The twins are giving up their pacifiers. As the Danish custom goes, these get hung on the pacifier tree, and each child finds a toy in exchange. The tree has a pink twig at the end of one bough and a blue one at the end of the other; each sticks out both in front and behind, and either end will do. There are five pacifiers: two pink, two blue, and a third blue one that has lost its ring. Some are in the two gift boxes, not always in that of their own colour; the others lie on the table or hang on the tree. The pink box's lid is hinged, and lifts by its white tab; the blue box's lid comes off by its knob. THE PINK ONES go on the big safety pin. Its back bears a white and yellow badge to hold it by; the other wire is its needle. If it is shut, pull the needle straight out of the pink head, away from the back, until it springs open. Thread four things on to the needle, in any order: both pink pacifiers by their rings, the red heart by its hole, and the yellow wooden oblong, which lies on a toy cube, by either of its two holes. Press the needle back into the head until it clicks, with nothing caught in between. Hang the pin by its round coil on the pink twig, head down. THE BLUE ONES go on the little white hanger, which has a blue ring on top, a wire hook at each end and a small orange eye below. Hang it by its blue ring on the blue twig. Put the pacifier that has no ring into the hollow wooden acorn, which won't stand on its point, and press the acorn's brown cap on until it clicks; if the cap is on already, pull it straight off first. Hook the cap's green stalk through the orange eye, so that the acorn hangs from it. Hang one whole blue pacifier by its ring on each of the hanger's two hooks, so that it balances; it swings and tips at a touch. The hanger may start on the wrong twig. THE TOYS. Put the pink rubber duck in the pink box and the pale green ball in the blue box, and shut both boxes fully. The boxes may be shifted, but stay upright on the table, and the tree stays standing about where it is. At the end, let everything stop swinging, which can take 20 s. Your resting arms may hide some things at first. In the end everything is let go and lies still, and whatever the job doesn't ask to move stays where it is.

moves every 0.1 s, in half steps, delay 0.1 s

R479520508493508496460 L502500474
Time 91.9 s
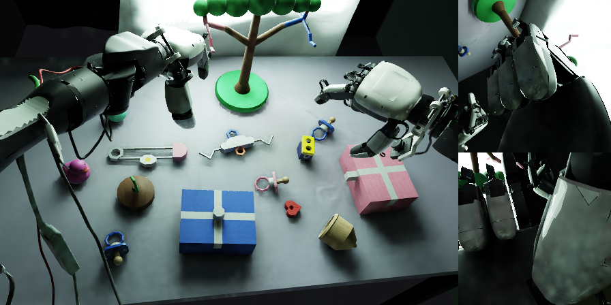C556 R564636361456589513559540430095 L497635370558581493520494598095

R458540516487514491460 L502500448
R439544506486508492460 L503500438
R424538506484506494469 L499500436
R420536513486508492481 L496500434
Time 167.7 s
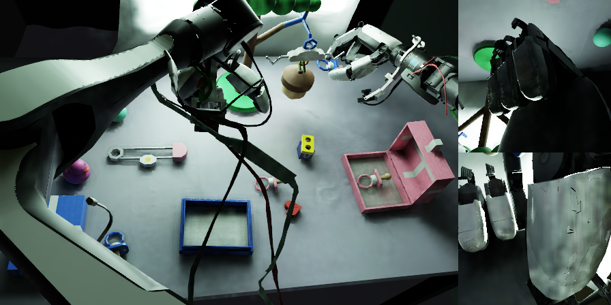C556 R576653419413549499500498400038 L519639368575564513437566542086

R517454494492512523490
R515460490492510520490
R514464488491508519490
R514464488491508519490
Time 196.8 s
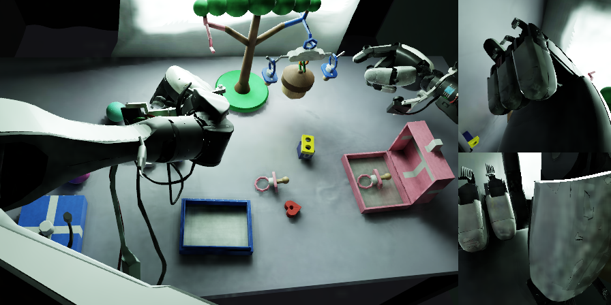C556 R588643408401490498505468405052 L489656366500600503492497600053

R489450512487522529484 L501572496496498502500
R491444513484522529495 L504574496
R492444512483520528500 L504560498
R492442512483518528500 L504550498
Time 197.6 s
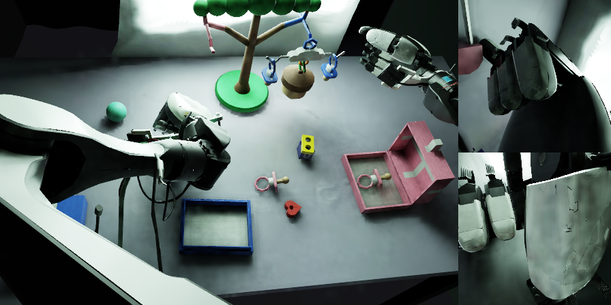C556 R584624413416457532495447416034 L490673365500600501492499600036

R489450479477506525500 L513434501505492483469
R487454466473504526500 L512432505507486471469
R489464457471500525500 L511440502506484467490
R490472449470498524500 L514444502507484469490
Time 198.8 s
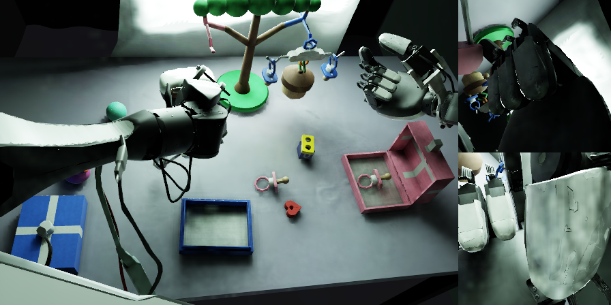C556 R577614387439456567529410467034 L507645363559579517463508593036

R496494436468498517500 L534462496506484467490
R496494436467498515500 L534464496506486467490
R496494436465498517500 L534468493505486469490
R495492435467498515500 L537468493505486469490
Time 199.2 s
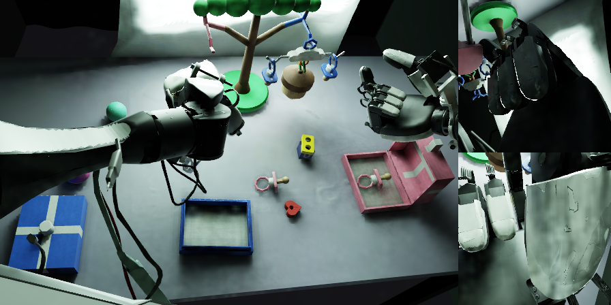C556 R576615377444465575539409487034 L514639363572564525456514589036

R496494436468498517500 L541472491505486469490
R495494435470496518500 L544474491505486469490
R496498439467496518500 L546478491505486469490
R495502441465494517500 L546482491505486469490
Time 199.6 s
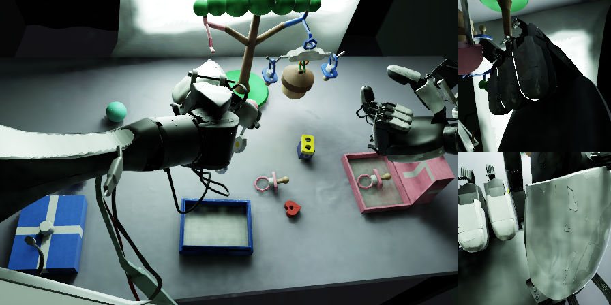C556 R574614365446476581551415509034 L522633362582544537450522584036

R492506444468494517500 L552486488502488469490
R491512448469494515500 L553488487502488469490
R488522451467494515500 L555488488505488469490
R485526451465492517500 L556490487503488470490
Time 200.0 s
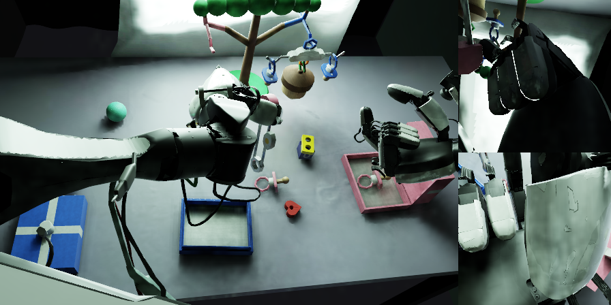C556 R572615355446488583561427529034 L531629362585522548447533579036

R481532455465492517500 L557492485503488470490
R480538460464494515500 L559490487505488469490
R476542464464494515500 L539498487501496482490
R475542468467494518500 L521502489
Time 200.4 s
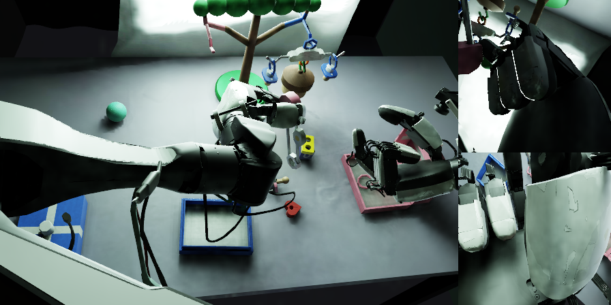C556 R568619347444500583569445547034 L540627360583502556448542574036

R475542474467496521500 L506500497
R475548474465496520500
R472548474467498521500
R471546476467502524500
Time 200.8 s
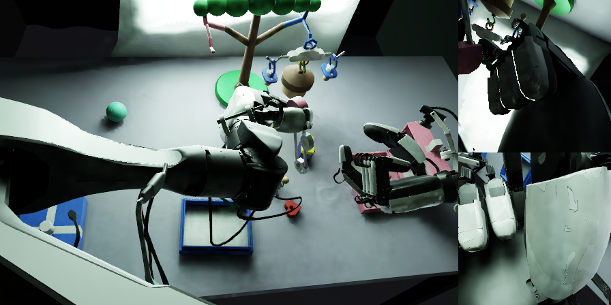C556 R564626343443509582575467557034 L542628359583501555450543575036

R471546478467502524500
R472542480471502522500
R475532485479502516500
R479524494488500510500
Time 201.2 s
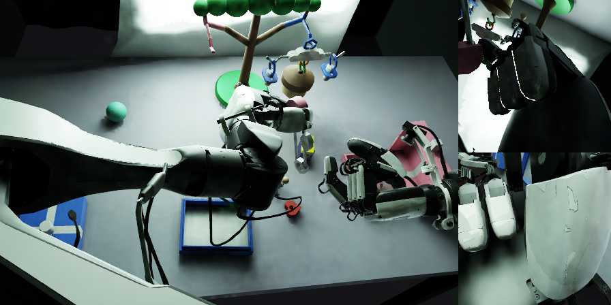C556 R560633341444516581581490558034 L542627359583501555449543575036

R482516502493500507500
R485510508495502506500
R486508506496502504500
R486508506496500504500
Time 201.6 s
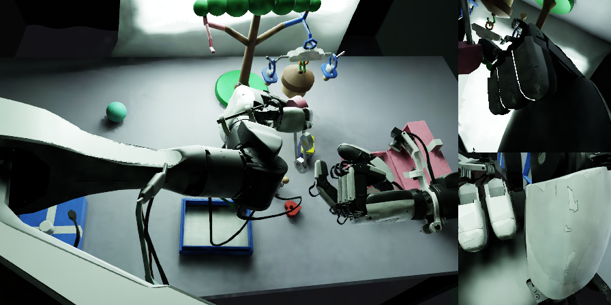C556 R557636341444518581582496557034 L542627359583501555449543575036

R486506509496500504500
R488506508497502506500
R492502503
R494502500
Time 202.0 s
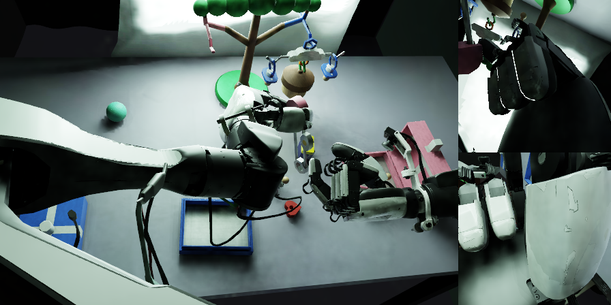C556 R555637343445518581583500556034 L542627359583501555449543575036

hold
hold
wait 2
R486500515501500499500
R478502526
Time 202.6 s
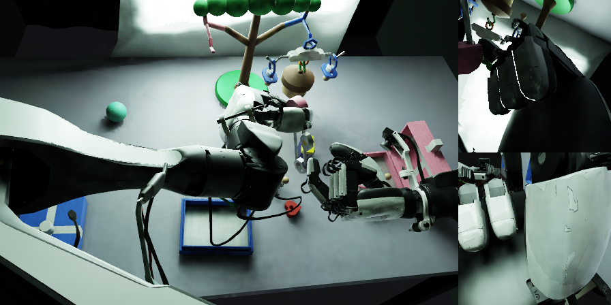C556 R554638343444519581582500557034 L542627359583501555449543575036

R478498526
R481498523
R482500522501502499500
R484502520
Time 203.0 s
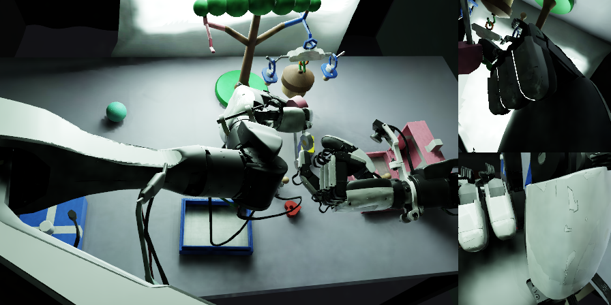C556 R551638347445519581583499556034 L542627359583501555449543575036

R488500513
R490500510
R492502512
R491502513
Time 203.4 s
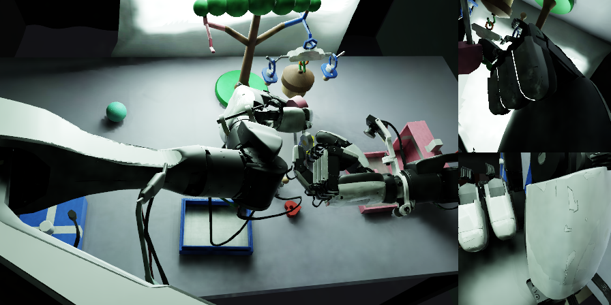C556 R549638350445519582583499556034 L542627359583501555449543575036

R489502515
R490500510
R495500506501500501468
R499500501501500501468
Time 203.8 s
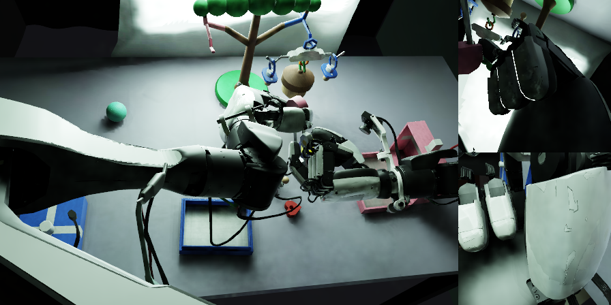C556 R547639352446519582583499556027 L542627359583501555449543575036

R500500500500500500482
R500500500500500500495
R500498503500500500495
R501500501500500500495
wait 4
L500500500500500500523
L500500500500500500523
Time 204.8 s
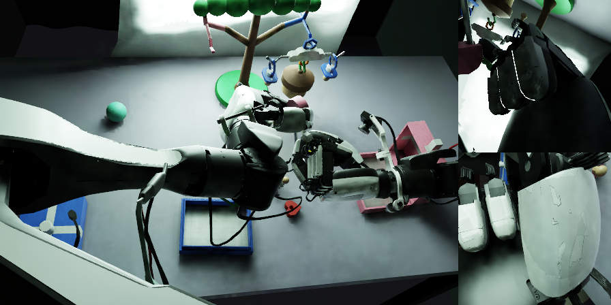C556 R547639352445518582583499556009 L542627359583501555450543575036

L500500500500500500518
L501500499500500500510
L501500499500500500507
L500500500500500500506
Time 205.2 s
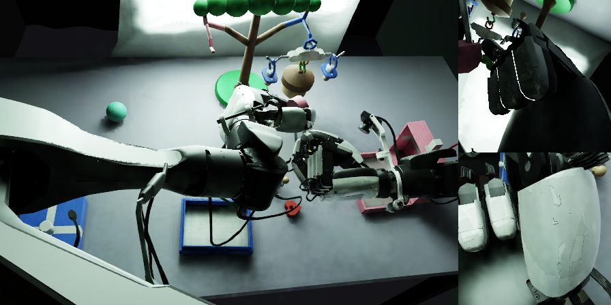C556 R547639352445518582583499556009 L542627359583501556449543575046

L500500500500500500505
hold
L475500483
L452498466
L431500457
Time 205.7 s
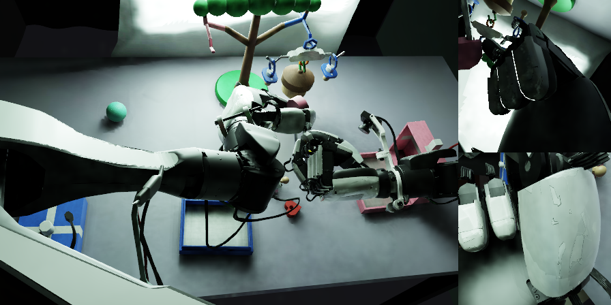C556 R547639352445518582583499556009 L540627357584500555450542576047

L442500468
L470500486507512507476
L496500496514526508476
R509496484513494501495 L504504496514532508484
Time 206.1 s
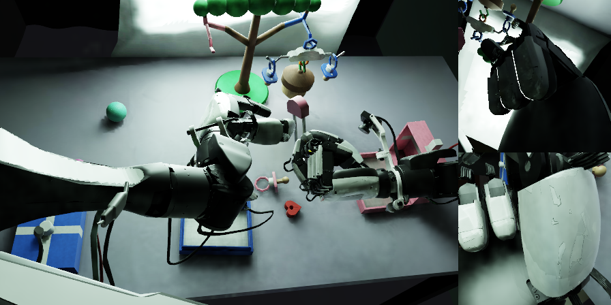C556 R547639352445518582583499556009 L533626352587500549454537581038

R517492470526490502495 L501508499514530508494
R525496461528488502495 L499508501517530508500
R530498462527488500495 L499510501516530509500
R530498462526488502495 L499512501515530511500
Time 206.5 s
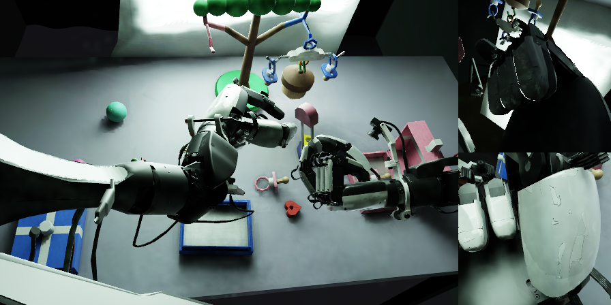C556 R550636347439501580579489560009 L536626351596499527474524594028

R530496465527488503495 L500508503516530509500
R528496464528488502495 L500508503516530509500
R530498465527488500495 L499510504517530511500
R521502481514494499495 L500510506517530511500
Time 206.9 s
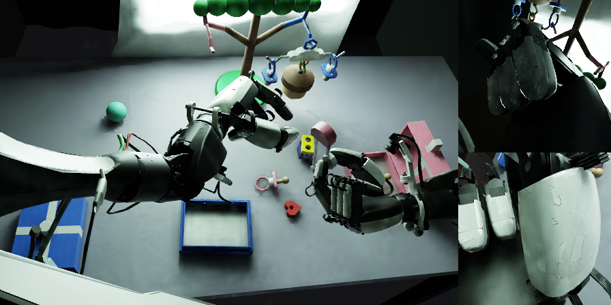C556 R555634339433482572574478564009 L538626350600503503497510599028

R511504497 L502510507516530509500
R503502503 L504508507516530509500
L506506508517530508500
L506504508517528508500
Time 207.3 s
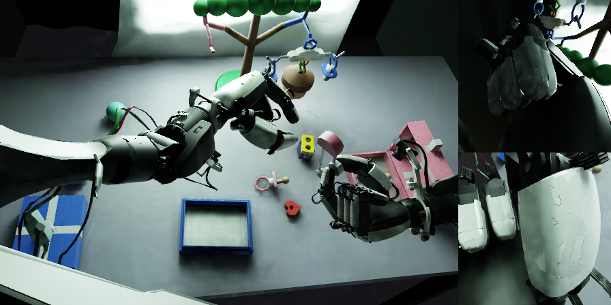C556 R556635337431480570572475565009 L539627349597510480521497598028

L506506508519528509500
L509502508520530508500
L510500510519530506500
L510500510519530506500
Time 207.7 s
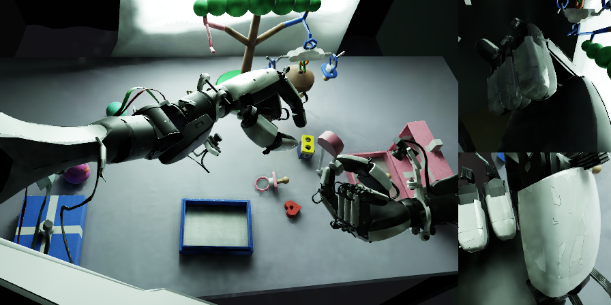C556 R556635337431480570572475564009 L541628348589520459544487589028

L512500511520530505500
L513498509520530505500
L514496508520532505500
L517498502513522501500
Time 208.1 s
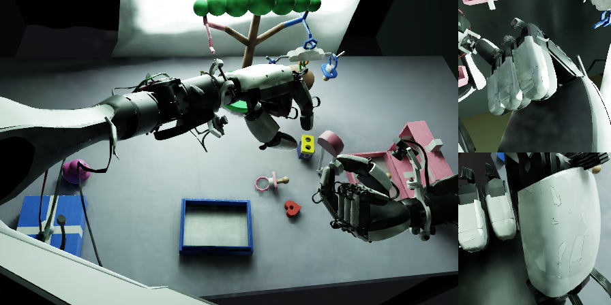C556 R556635337431480570572475564009 L543629348576532443564480574028

L518500501507510498500
L515504492504506501500
L514504491504508501500
L514502491503508500500
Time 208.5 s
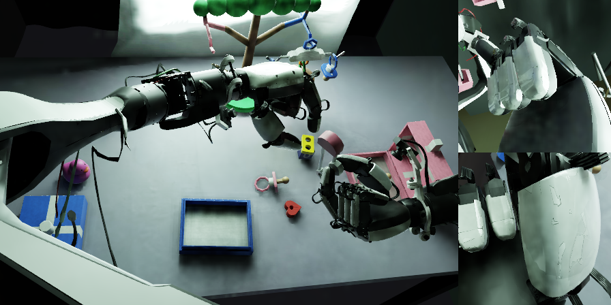C556 R556635337431480570572475564009 L545629348571536439570476567028

L517502491503508500500
L510500495
L504498498
hold
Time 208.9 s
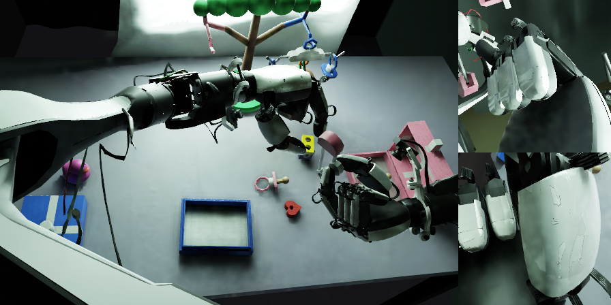C556 R556635337431480570572475564009 L547630346568537437573476564028

hold
L517508488500500497500
L532516475501500496500
L534520463
L533520462
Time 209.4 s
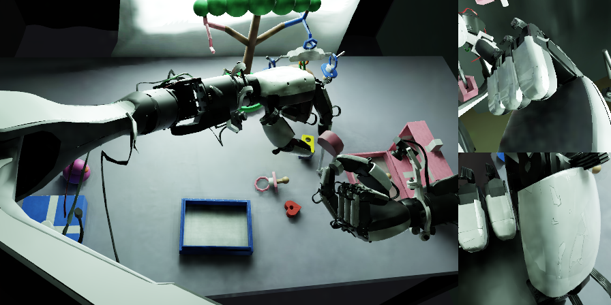C556 R556635337431480570572475564009 L550631345569537438572473564028

L520510478497502500474
L508506488497502500474
L501502496500500500486
hold
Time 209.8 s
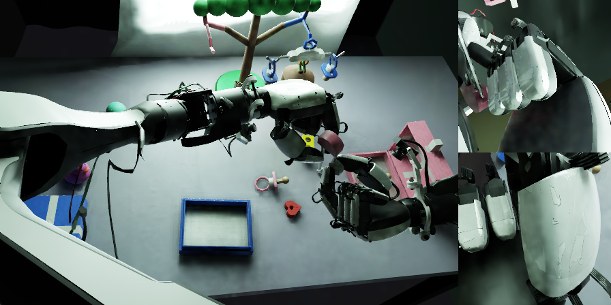C556 R557635337431480570572475564009 L553633341569537437573473563004

hold
hold
L496504504
L489504512
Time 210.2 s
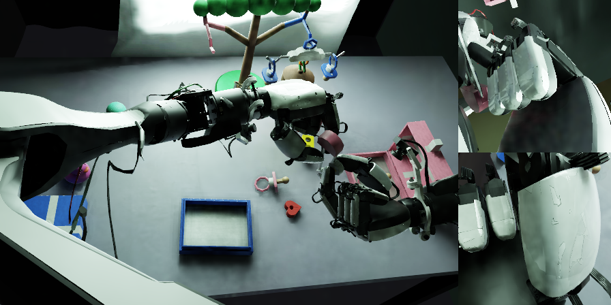C556 R557635337431480570572475564009 L553633341569536437572473563004

L484506520
L481508526
L480510528
L478512526
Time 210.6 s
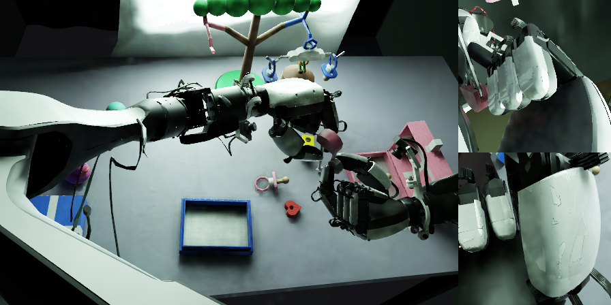C556 R556634338432480570573475564009 L553633342568534435573472562004

L477514528502496504500
L476516532503494506500
L477518531503494506500
L480518528503496506500
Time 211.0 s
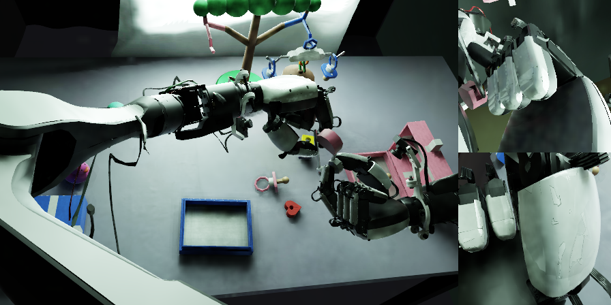C556 R556635338432480570573475564009 L551633345568533435573472562004

L482516522503496506500
L488514516504496504527
L489512512504496504527
L492508509502498504519
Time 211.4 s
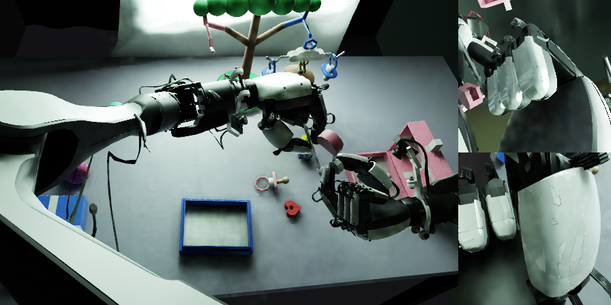C556 R557635337431480570572475564009 L549635347569535436573472563010

L497502503501500501512
L497500503500500500508
L499500501500500500506
L499500501500500500505
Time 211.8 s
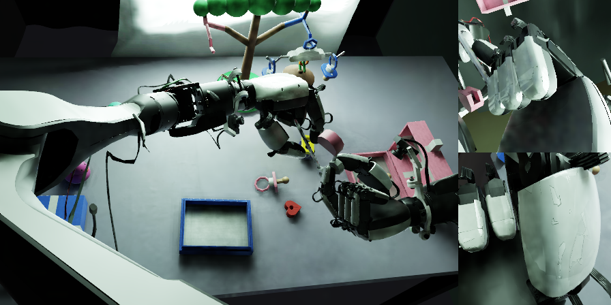C556 R557635337431480570572475564009 L548636348568536436573473563020

L500498500500500500505
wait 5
L486494512
L474486525
L465482538
L461480542
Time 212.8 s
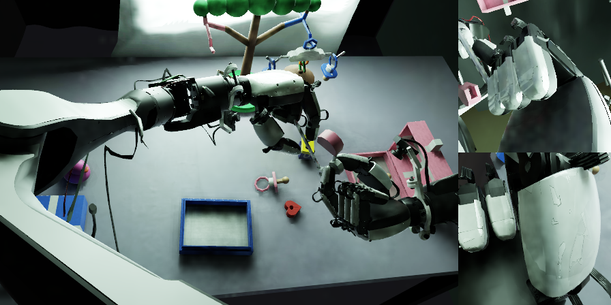C556 R557635337431480570572474564009 L545635350568535435573474563022

L461484530505488513540
L465488517508476524540
L479494513507472528531
L494500516504472528518
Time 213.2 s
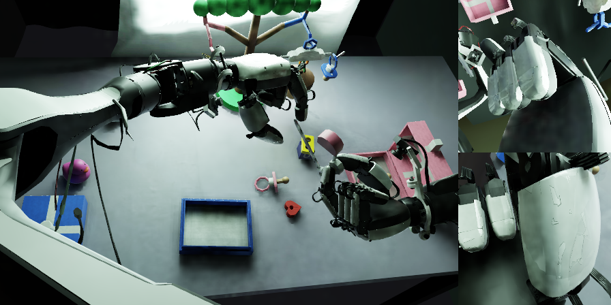C556 R557635337431480570572474564009 L539633356570545444569480570047

R529500489 L506504520504476525511
R557500477 L516506512505482521508
R573504472 L520508511505484518506
R575504472 L523508508502482518505
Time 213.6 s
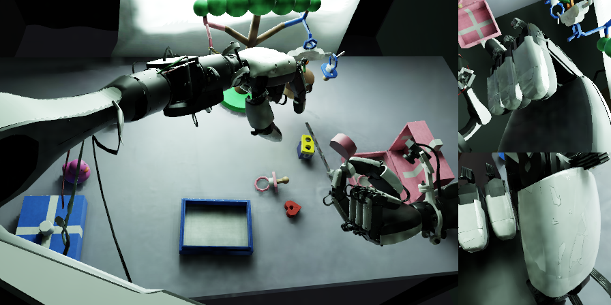C556 R563634335431478569573475564009 L539634360569559457560488579057

R577504473 L524508509502482518505
R578504472 L526510508502484518505
R578506474 L527510506498488520500
R550506484 L523506502502492510500
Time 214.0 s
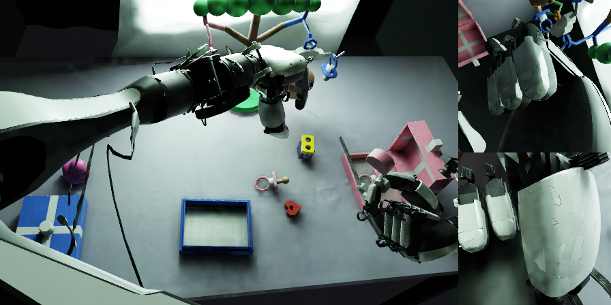C556 R576634329431478569573475564009 L542636363565569467550494586058

R550506484 L524506503505490510500
R561500478 L524510506506484514500
R545504484 L532512510506480522500
R520506494 L539514511505478527500
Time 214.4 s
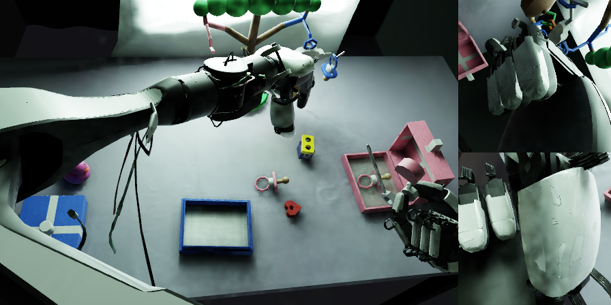C556 R587634325431480570572475564009 L544638366558578477539497592058

R506502500 L544516511505476527500
L548518510504476528500
L548520510504478528500
L548518510504480525500
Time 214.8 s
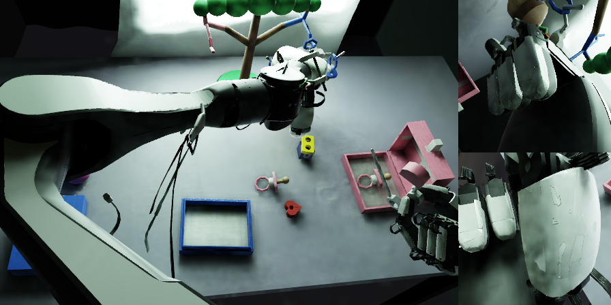C556 R588635325431480570572475564009 L549642369547588488524500597058

L537512504503488517500
L530514500502494510500
L521518501500496506500
L511518502502496504500
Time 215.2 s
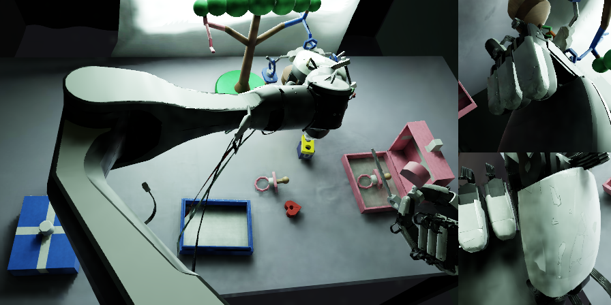C556 R588634325431480570572475564009 L555644370538592494515500599058

L510518501500496506500
L508518500
L511516500500498503500
L508516500502496504500
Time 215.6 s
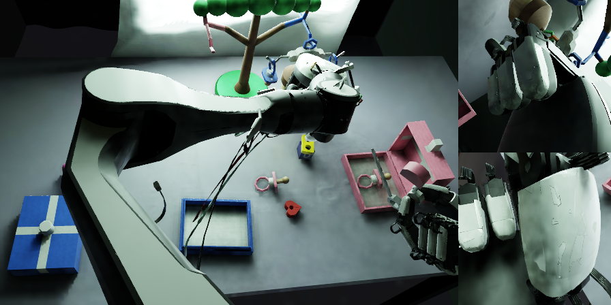C556 R588634325431480570572475564009 L556647371536593496512500599058

L507512501
L507508498
L504504498
hold
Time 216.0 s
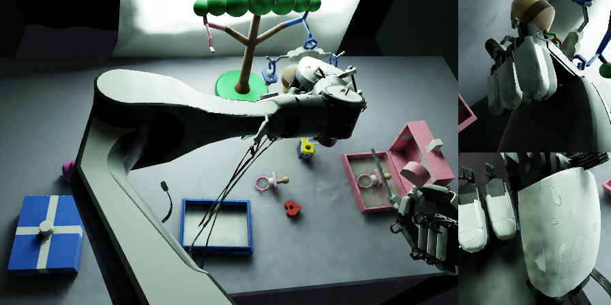C556 R588634325431480570572475564009 L557649371534594497511500599058

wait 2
L504528498
L507556498
L508574494
L511574491
